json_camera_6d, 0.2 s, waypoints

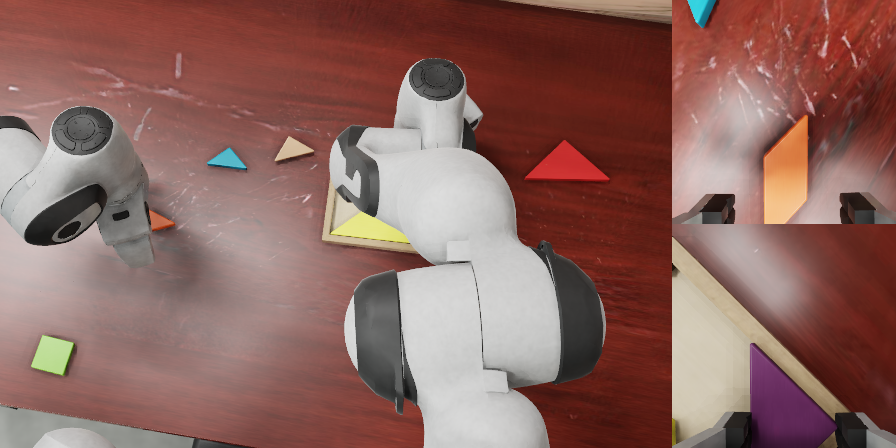R 125 -87 1305, 0 33 94, 79 -58 20, 47. L -301 -16 1251, 0 34 94, 29 90 -32, 57. Camera 1226, 0 -33 -94
{"right": {"position": [0.125, -0.087, 1.305], "rotation": [-0.611, -0.746, 0.263, 0.791, -0.577, 0.203], "gripper": 0.047}, "left": {"position": [-0.301, -0.016, 1.251], "rotation": [0.956, -0.275, 0.102, 0.293, 0.901, -0.319], "gripper": 0.057}}

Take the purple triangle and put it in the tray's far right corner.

{"right": {"position": [0.125, -0.087, 1.305], "rotation": [-0.617, -0.742, 0.263, 0.787, -0.581, 0.209], "gripper": 0.042}, "left": {"position": [-0.301, -0.017, 1.251], "rotation": [0.956, -0.276, 0.101, 0.294, 0.901, -0.320], "gripper": 0.058}}
